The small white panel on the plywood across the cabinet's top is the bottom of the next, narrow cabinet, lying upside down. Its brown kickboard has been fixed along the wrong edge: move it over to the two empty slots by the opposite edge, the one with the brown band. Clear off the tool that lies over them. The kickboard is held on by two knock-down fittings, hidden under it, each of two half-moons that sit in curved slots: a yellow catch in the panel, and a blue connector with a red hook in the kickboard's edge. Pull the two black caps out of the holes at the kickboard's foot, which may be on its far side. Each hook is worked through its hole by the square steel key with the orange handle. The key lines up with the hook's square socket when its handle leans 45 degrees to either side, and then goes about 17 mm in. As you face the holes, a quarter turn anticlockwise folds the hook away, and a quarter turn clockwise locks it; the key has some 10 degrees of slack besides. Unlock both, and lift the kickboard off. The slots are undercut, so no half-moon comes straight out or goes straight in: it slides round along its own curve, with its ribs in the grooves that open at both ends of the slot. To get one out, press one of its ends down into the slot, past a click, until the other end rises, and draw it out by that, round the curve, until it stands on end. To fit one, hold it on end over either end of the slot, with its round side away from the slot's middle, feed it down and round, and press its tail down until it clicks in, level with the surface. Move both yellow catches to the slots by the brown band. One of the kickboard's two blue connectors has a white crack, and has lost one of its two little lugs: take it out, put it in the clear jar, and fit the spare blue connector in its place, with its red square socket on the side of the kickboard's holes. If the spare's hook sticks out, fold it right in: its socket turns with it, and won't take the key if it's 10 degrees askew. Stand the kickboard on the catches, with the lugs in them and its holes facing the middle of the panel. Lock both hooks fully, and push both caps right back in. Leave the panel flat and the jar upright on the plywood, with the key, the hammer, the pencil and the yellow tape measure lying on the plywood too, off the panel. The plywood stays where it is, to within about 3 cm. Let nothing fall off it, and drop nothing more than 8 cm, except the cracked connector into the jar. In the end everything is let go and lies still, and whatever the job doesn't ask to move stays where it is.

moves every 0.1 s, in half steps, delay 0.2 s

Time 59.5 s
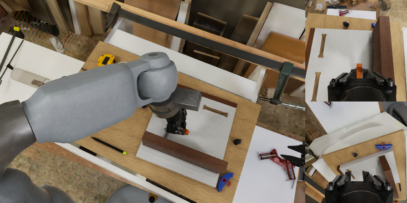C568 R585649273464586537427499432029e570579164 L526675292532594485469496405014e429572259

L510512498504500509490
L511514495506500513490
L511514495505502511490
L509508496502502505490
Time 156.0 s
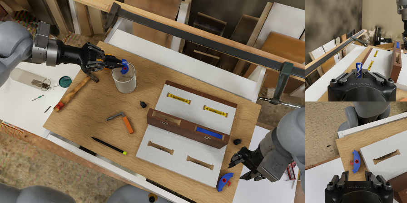C568 R561682262481596481428500569042e588586190 L477652343591541505506498400012e365611259

L489504509
L494502507
L497502503
hold
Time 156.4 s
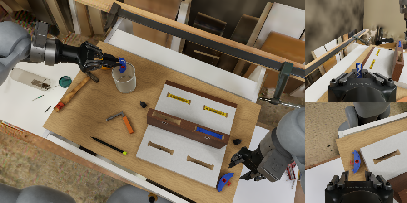C568 R561682262482596481428500569042e588586190 L475653345591542506507498400012e365611260

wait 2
L500520500
L500538500
L501532497
L501526497
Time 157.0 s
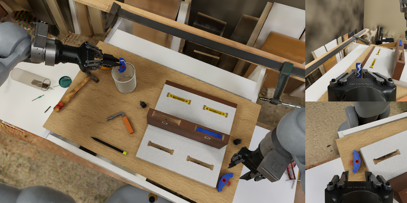C568 R561682262482596481428500569042e588587190 L475656345591541506507499400012e365612260

L502526499
L499530498
L501518497
L501514497
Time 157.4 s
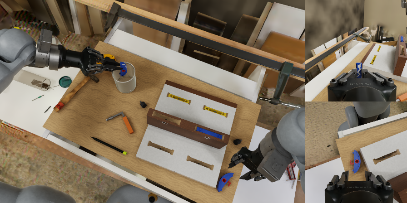C568 R561682262482596481428500569042e588587190 L475661345591541506507499400012e364614261

L502514499
L500518500
L500516500
L501516497
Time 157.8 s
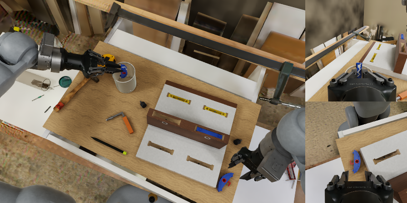C568 R561682262482596481428500569042e588587190 L475664345591541506507499400012e364615261

L501514497
L502508499500498500514
L500504500500498500513
L501500497500500500511
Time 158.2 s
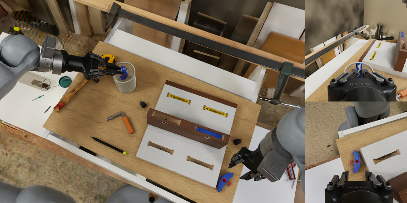C568 R561682262482596481428500569042e588587190 L475666345591541506508499400012e363616262

hold
hold
hold
hold
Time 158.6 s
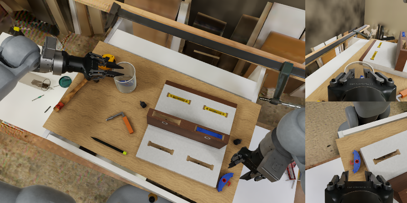C568 R561682262482596481428500569042e588587190 L475667345591542507508498400023e363616261

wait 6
R497520497498498501491 L494482501
R493536494498498501491 L489470500
R491534491498498501493 L488470503
R494526492 L488476503
